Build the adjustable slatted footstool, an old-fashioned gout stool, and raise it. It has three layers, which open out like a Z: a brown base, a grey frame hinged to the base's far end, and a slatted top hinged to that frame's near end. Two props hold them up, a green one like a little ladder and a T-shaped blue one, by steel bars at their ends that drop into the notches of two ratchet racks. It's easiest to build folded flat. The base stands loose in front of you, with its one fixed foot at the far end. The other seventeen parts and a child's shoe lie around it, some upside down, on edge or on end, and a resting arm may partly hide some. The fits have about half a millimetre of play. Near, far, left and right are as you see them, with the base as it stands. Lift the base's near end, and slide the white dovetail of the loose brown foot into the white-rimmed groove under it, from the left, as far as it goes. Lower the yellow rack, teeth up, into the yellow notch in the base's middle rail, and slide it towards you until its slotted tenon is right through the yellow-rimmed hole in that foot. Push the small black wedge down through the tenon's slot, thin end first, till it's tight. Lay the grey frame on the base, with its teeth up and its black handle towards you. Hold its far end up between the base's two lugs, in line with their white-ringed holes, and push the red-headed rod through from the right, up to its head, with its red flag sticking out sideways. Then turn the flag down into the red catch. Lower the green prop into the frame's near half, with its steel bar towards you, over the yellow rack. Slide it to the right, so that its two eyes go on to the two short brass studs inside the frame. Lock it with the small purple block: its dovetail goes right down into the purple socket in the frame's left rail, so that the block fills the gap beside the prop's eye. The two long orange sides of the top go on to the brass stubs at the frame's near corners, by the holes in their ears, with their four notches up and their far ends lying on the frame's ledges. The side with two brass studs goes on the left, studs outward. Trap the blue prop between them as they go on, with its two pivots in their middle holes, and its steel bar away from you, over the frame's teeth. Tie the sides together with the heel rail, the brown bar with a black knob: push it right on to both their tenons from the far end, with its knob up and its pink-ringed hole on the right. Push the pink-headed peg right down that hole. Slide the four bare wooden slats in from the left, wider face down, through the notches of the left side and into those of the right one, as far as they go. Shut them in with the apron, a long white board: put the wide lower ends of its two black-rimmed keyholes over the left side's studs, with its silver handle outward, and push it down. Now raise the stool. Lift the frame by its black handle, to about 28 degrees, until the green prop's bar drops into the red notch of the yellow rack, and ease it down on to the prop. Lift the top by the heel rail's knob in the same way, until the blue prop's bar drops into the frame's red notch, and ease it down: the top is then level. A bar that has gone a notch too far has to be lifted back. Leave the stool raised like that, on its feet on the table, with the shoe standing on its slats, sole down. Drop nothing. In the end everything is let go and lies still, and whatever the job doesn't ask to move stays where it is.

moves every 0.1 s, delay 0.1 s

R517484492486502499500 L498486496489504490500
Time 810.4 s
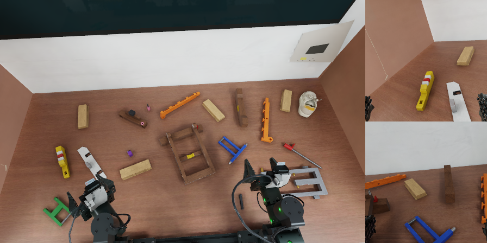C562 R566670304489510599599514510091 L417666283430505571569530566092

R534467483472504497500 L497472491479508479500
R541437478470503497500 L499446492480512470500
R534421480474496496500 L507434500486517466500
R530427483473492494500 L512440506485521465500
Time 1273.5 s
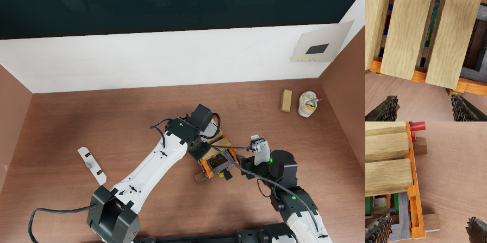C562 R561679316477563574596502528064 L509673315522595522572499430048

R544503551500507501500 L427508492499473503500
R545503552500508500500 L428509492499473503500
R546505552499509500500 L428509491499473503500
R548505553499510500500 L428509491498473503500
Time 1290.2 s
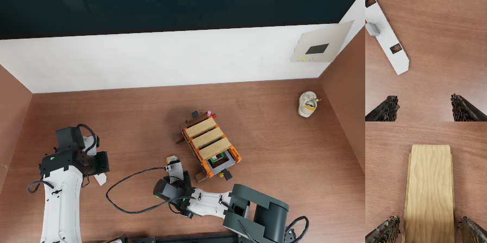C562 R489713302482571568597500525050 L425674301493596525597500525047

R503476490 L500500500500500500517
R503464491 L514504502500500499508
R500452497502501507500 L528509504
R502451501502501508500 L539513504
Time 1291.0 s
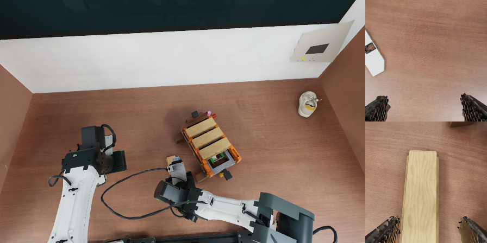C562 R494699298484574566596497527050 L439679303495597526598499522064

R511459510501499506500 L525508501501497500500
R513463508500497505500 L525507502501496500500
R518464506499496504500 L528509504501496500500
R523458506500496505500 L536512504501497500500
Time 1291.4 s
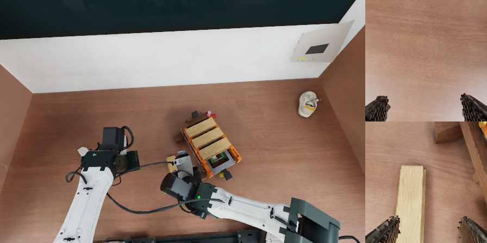C562 R500688301483574565596499527050 L450682305496596528598498521064

R516465505501496505500 L525511502499496500500
R518469502500495504500 L524514501498496501500
R524471500499495503500 L528515503499496501500
R529464500500495504500 L535517504499497501500
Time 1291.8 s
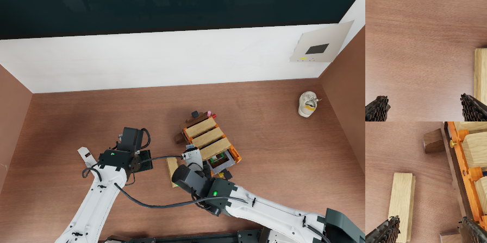C562 R507679302480574564596501529050 L461684306497596529598497521064

R520471500501495504500 L524514501498496501500
R521475497501494504500 L523514502499495501500
R526477494501493503500 L528513505500496501500
R534473493502493504500 L536515506
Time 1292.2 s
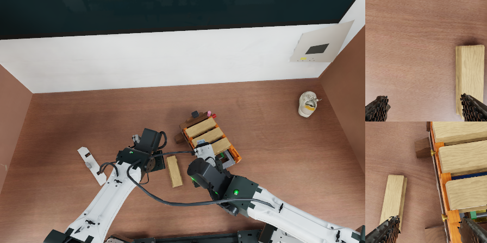C562 R515669302476573564595504531050 L471689307497596528598497522064

R525482493502494503500 L525510506500497501500
R526492488501493501500 L526506510503496500500
R531498483501492500500 L530504512504497500500
R539495481502492501500 L537508512503498500500
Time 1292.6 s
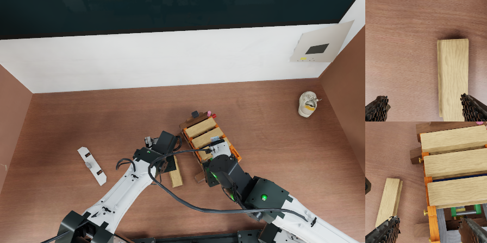C562 R525663300472570565594506535050 L481693307497596527598497522064

R526494486502492502500 L526506510502497500500
R522504482503491500500 L515511510502497500500
R525515477503490499500 L508516511502497500500
R530517474504490499500 L506523510
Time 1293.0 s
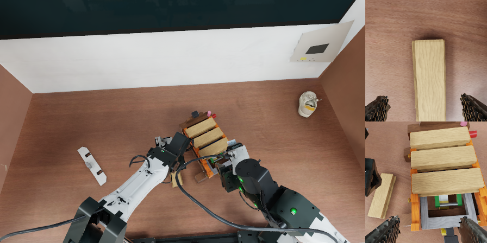C562 R536661296467567567592506539050 L487697310498596529597495524064

R521511480505491500500 L502522504
R511516483504490499500 L499516498498500503500
R507522485503491499500 L498509497499500503500
R507525486502493499500 L499506498
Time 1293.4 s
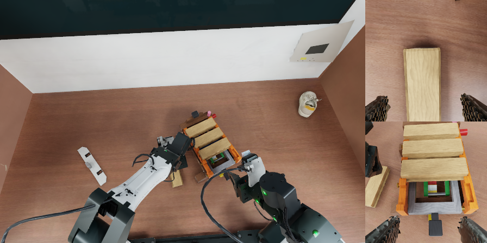C562 R543663291464561570590503544050 L488701312498596529597495524064

R505520488502494500500 L499506498
R503516490502494500500 L499506499
R502515491502495500500 L499505499
R502515492501495500500 L499504499
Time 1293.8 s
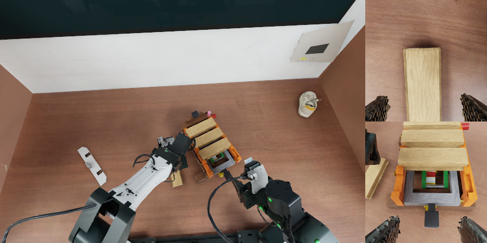C562 R545667288462559571588501547050 L488702311497596529597496524064

R502514492501496500500 L499502499
R502514492501496500500
R502514492501496500500
R501513494500497500500
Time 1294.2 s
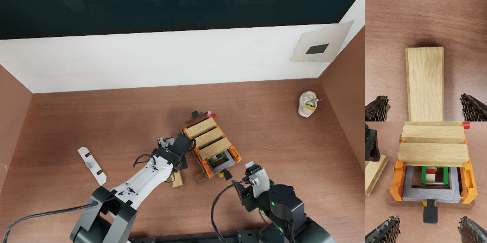C562 R547669287461558572588500548050 L488702311496596529597497524064

R499511496500497500500
R498509497499497501500
R498508497
R498508497
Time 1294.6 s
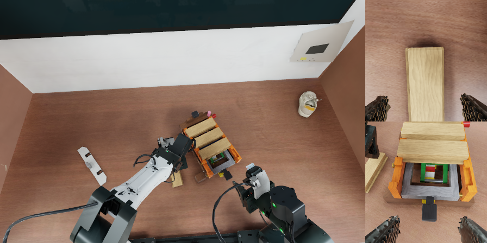C562 R547669287461558572588500548050 L488702311496596529597497524064

R498508497
R498505498
R499502499
hold
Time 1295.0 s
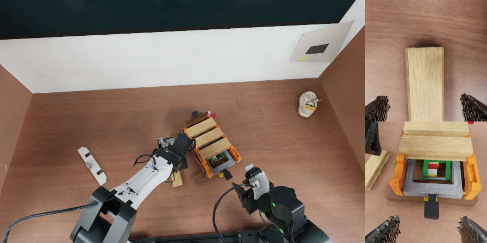C562 R547671286459558570586501550050 L488702311496596529597497524064

hold
hold
hold
hold
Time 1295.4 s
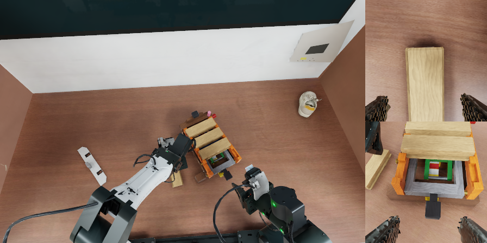C562 R547671286458558570586501551050 L488702311496596529597497524064

L501508501499500500500
L501515503498499501500
L499520502497499502500
L499518502497499501500
L499512503
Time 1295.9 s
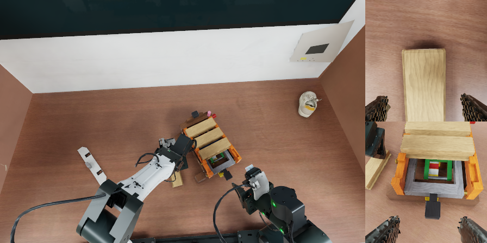C562 R547671286458558570586501551050 L488708312494596527597499524064

L499507502
L498506501
L498507501499499500500
L498509501
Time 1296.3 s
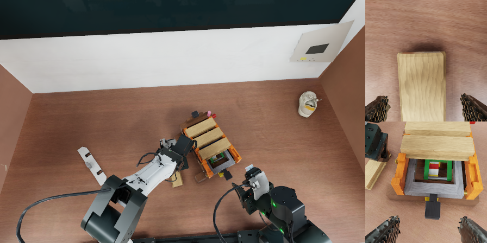C562 R547671286458558570586501551050 L489710312494596527597499525064

L498509501498499501500
L498509502
L499505503
L499501503
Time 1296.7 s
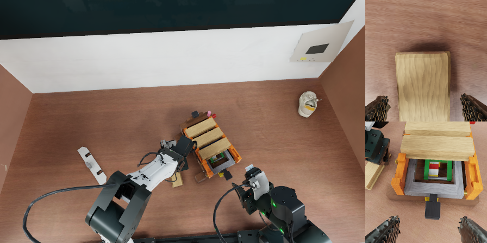C562 R547671286458558570586501551050 L488714312493597524597501525064

L499498503
L499498504
L499498503
L499498503
L500498503
L500498503
L500498503
L500498502
L501498502
L500498502
L501498502
L501498502
L501498502
L501498502
L501499502
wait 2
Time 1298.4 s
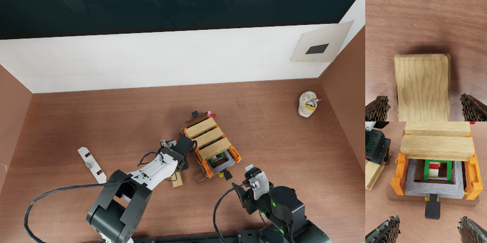C562 R547671286458558570586501551050 L488713313493597525597500525064

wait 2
L500500500499500500460
L500500500499500500460
L500501499499500500460
L499502498499500500463
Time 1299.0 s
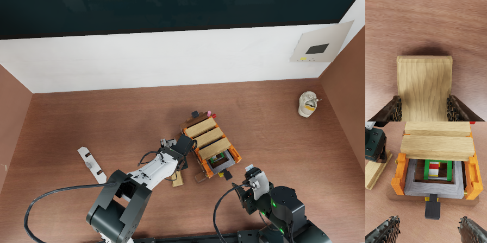C562 R547671286458558570586501551050 L489713313494597525597500525038

L500501498499500500463
L499502498499500500463
L499502498
L499501498
L499501498
hold
L499501498
L499501498
L499501498
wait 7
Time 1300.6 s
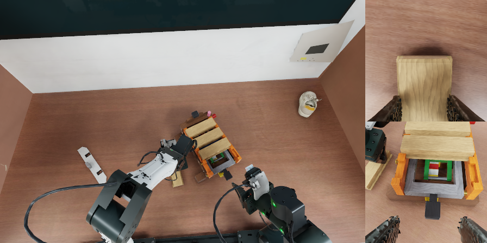C562 R547671286458558570586501551050 L489713313494597525597500525038

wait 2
L500484499500501500490
L500469499
L509459495501516500490
L523452498505529496490
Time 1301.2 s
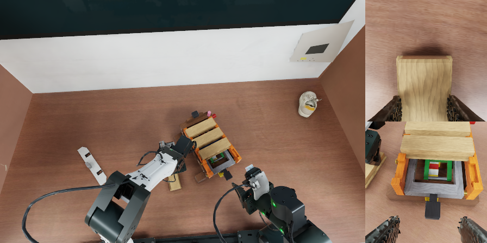C562 R547671286458558570586501551050 L486711308490598518597506524038

L532450495506543495490
L536453488504552496490
L537456484503558497490
L537457483503560496490
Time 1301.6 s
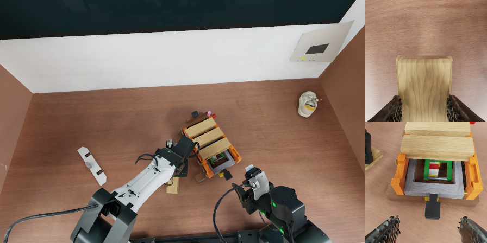C562 R547671286458558570586501551050 L492700302500598518598503482038

L538456482503561495490
L538455481503561495490
L540460484503558494490
L542465487504555493490
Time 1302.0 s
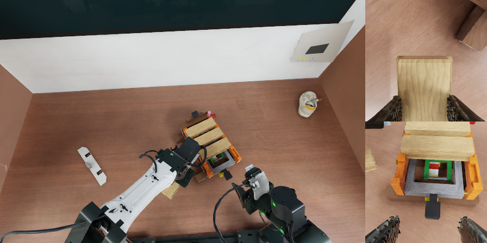C562 R547671286458558570586501551050 L500691294509599510574500433038

L543475499506540492490
L543484508507525491490
L532491509505514494490
L521493506503509496490
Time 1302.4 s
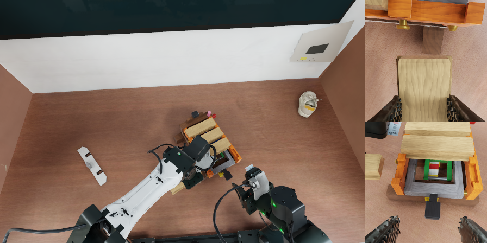C562 R547671286458558570586501551050 L509687294517598510552499414038

L515491504503506496490
L514490505503505496490
L513490504503505496490
L514490504503505496490
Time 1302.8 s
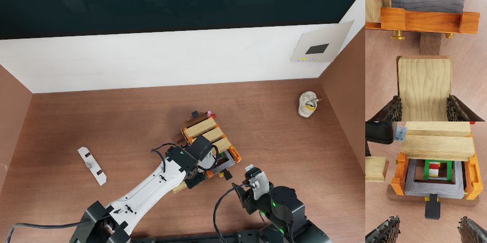C562 R547671286458558570586501551050 L510687295518598510550500413038

L511492503502504496490
L507495502501502497490
L503498501
hold
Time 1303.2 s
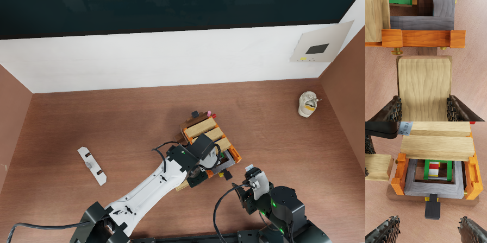C562 R547671286458558570586501551050 L513685295521597510547499412038

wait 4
L502501501
L504502502501500500490
L503502501
hold
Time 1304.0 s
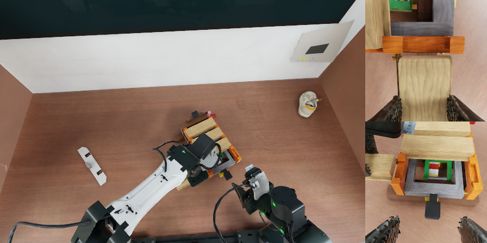C562 R547671286458558570586501551050 L514686296522597511546500411038

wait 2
L501501500
L502501501501500500490
L504501502
L504500503501499499490
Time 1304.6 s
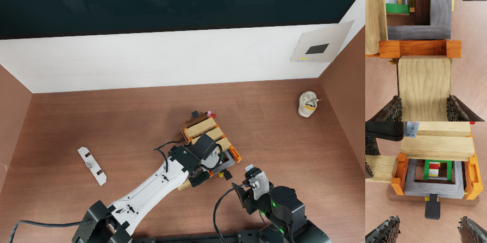C562 R547671286458558570586501551050 L515686296523597512546500411038

L503501502
L502500501
hold
hold
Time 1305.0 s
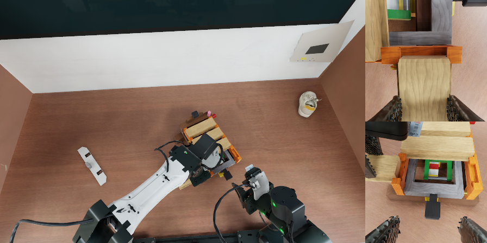C562 R547671286458558570586501551050 L516686297523596512546500411038

hold
L502500501
L505499503
L507498504501500499490
L507498504
L507497504
L509496505
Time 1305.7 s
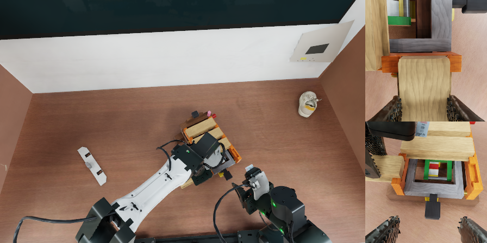C562 R547671286458558570586501551050 L517686298523596512545500411038

L510496506
L511496507502500498490
L513496508502500498490
L514496508502500498490
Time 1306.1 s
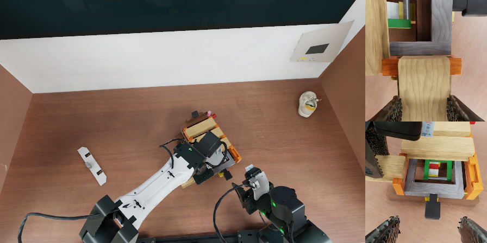C562 R547671286458558570586501551050 L518685298522597511546500411038

L516496509502500497490
L514496508502500497490
L514496508502500498490
L516496508502500498490
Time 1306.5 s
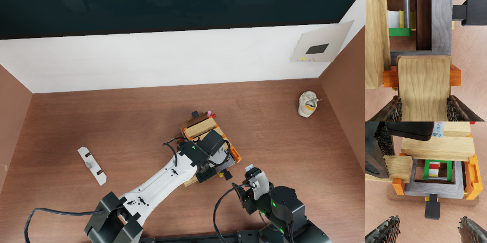C562 R547671286458558570586501551050 L521685300523597511545500411038

L515496508502500497490
L513496508502500498490
L514496507502500498490
L515496508502500498490
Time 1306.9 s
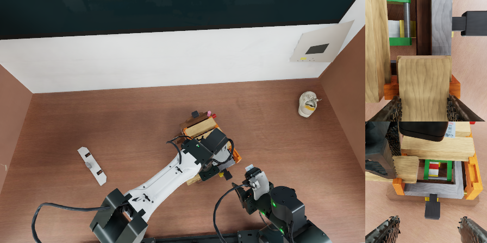C562 R547671286458558570586501551050 L524685301523597511545500411038

L514496508502500498490
L514496508502500498490
L514496508502500498490
L512496507502499498490
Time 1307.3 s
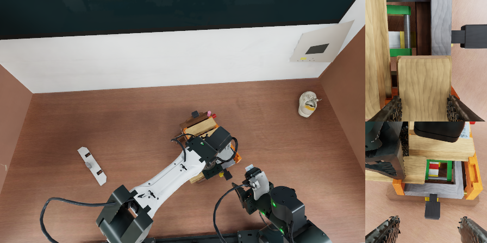C562 R547671286458558570586501551050 L527685302523597511545500411038

L513496507502500498490
L513496507502500498490
L514496508
L514496508502500498490
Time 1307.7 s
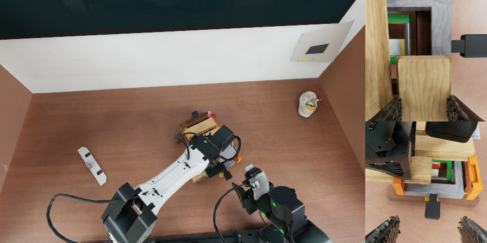C562 R547671286458558570586501551050 L529685304523597511545500411038

L514496508
L514495508
L512496507
L512496507
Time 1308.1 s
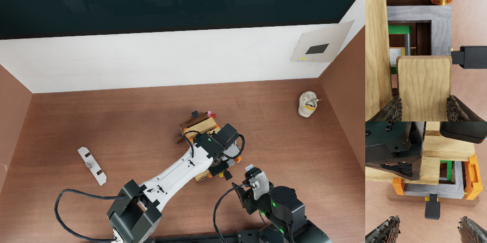C562 R547671286458558570586501551050 L532685305523597511545500411038

L512496507
L513496507
L513495508
L513496507
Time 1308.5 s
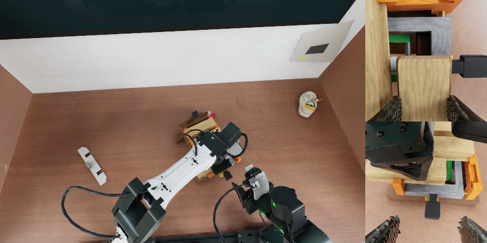C562 R547671286458558570586501551050 L534685306523597511545500411038

L513496507
L511495506
L511496507
L511496507501499499490
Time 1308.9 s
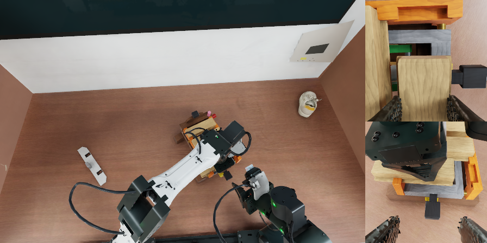C562 R547671286458558570586501551050 L537685308523597512545500411038

L512497507
L512497507501499500490
L509498506500498501490
L509499506
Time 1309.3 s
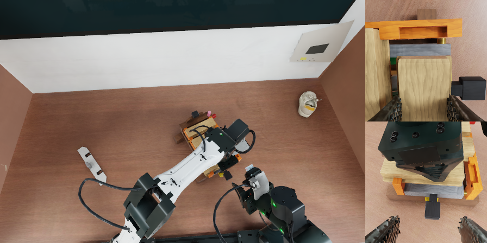C562 R547671286458558570586501551050 L541685310523597512545500411038

L505499504500498502490
L501499502
hold
L499498501
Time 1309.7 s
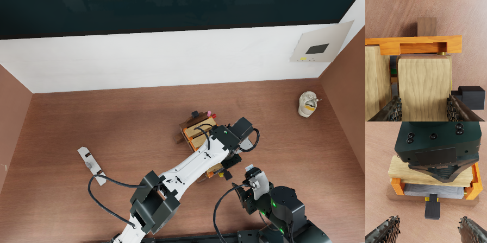C562 R547671286458558570586501551050 L543685310523597511546500411038

L498499501
L499499501
hold
hold
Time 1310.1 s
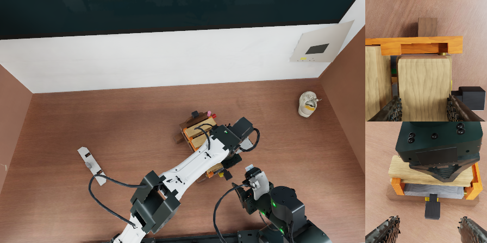C562 R547671286458558570586501551050 L543686311522597511546500411038

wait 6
L501499500
L503499501
L505499502
L506499503501501499490
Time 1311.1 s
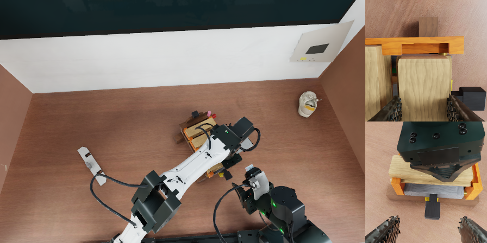C562 R547671286458558570586501551050 L543686311521597511547500412038

L508499503
L509499503501501497490
L508498503501501497490
L507498503501501497490
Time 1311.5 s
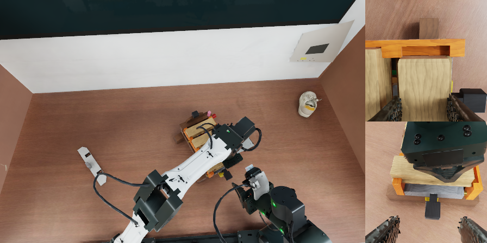C562 R547671286458558570586501551050 L543686311520597511547500412038

L507498503501501497490
L507498503501501497490
L507498503501501498490
L507498503501501497490
L506498503502501497490
L506499502501501498490
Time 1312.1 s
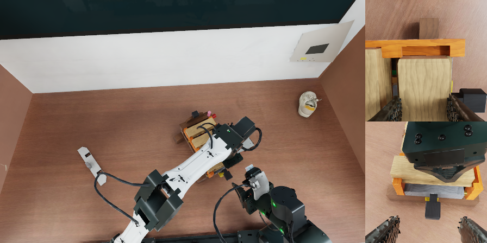C562 R547671286458558570586501551050 L543686311520597511547500412038

L505499502
L504499501
L502498500
L500498499
L498498498
L498498497
L498498497
L498498498
L498498498
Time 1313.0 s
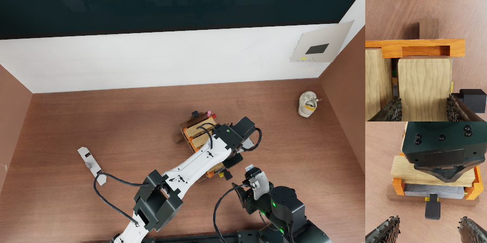C562 R547671286458558570586501551050 L543686311520597511547500412038

L499498498
L498498498
L499498498
L499498498
L498498495500503498490
L497498493500504499490
L497498493499504499490
L498498493499504499490
L498497493499504499490
L498498494499504499490
L498497494499504499490
L498497494499504499490
L498498494499503499490
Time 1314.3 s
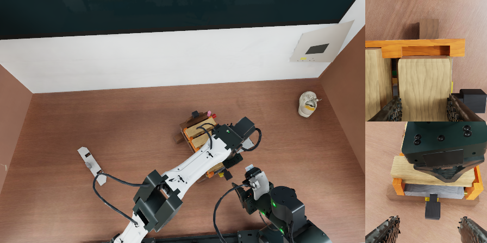C562 R547671286458558570586501551050 L543686311521597511546500411038

L498498495
L497498496
L497499496
L497499497
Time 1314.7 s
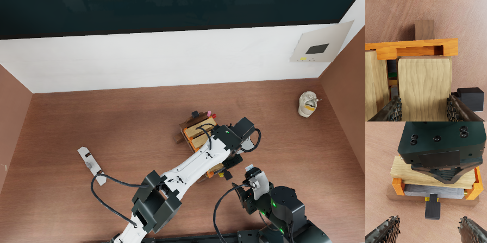C562 R547671286458558570586501551050 L543686310523597511543500410038

L497499498
L498499498
L498499498
L498499499
L498499499
L498499499
L499499499
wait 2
L499499501
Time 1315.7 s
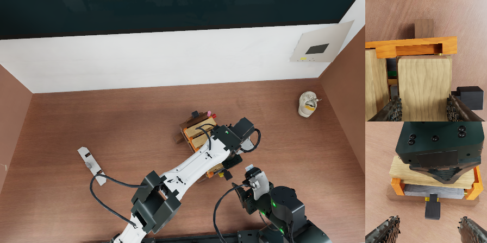C562 R547671286458558570586501551050 L543685310523597511544500410038

L499500502500497500490
L499500502
hold
hold
